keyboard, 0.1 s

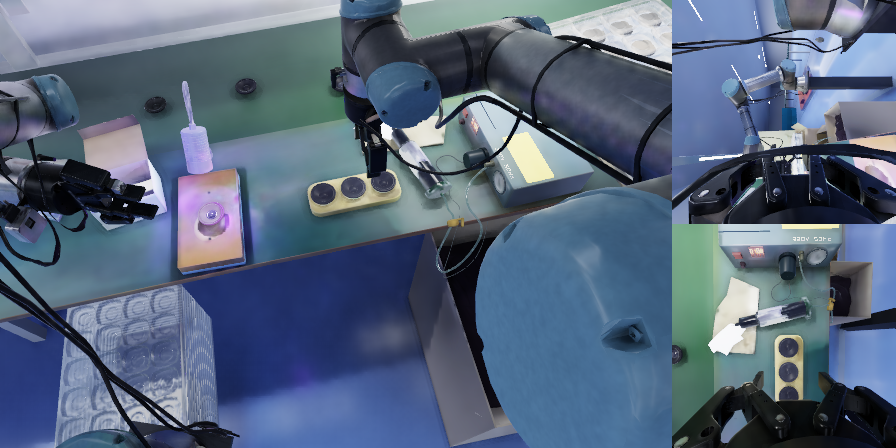R 29 641 513, 0 100 -1, 21 -1 -98, 87. L -309 550 364, 98 0 -20, 0 100 0, 45. Camera 751, -3 86 50, 100 4 0

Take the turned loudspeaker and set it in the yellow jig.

esc
